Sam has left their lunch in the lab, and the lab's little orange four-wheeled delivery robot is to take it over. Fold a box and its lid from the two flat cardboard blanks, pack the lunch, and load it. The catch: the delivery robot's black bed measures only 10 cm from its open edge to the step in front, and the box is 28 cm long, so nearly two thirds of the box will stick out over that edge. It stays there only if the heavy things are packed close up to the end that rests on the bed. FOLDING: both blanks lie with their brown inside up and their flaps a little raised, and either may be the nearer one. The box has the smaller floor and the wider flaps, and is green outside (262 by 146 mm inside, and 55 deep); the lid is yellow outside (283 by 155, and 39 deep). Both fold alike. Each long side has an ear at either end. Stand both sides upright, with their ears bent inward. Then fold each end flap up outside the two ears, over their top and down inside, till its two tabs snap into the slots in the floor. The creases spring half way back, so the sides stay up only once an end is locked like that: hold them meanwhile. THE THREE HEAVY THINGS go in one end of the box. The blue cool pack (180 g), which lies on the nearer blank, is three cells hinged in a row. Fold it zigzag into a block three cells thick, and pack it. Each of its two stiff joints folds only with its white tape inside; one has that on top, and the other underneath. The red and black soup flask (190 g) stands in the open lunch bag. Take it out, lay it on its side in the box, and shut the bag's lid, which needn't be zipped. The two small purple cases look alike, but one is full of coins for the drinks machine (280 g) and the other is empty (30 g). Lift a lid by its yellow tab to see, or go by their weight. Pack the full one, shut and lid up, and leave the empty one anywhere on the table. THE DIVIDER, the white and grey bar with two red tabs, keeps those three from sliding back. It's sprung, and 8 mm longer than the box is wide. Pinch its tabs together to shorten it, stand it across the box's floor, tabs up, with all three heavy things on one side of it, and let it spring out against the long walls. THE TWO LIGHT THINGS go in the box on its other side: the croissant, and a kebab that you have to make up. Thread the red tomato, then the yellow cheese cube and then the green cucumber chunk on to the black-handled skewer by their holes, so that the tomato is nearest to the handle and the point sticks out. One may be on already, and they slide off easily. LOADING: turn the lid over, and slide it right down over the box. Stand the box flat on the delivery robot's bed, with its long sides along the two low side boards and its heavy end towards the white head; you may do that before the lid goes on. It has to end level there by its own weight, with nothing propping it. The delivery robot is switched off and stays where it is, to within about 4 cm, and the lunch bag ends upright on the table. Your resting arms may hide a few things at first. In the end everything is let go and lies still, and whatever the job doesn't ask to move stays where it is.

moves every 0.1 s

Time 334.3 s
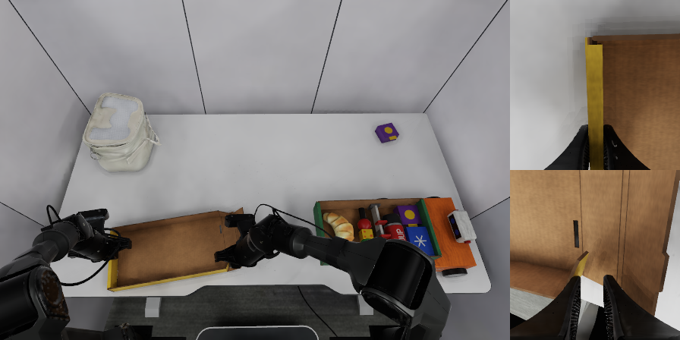C560 R486704298465594494592535517016 L405709303501600504598499518009

R496476545 L502507493
R491483571 L502507493
R490493587 L502507493
R492505586500498497500 L502507493
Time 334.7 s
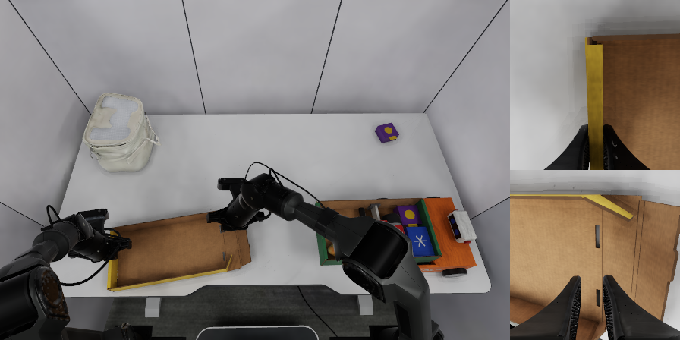C560 R480698322463593495591537516016 L405709303501600504598499518009

R495512577499498497500 L502507493
R499521545499498497500 L502507493
R502527519499498496500 L502507493
R506524496499498496500 L502508493
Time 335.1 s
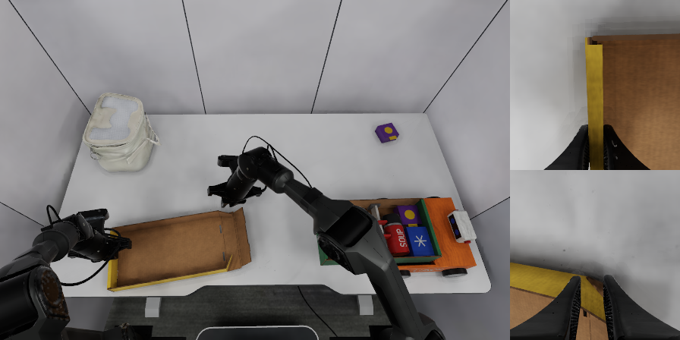C560 R479704337465593494592536514016 L405709303501600504598499518009

R504518485500498498500 L502507493
R504510481 L502507493
R503502481 L502507493
R502493482 L502507493
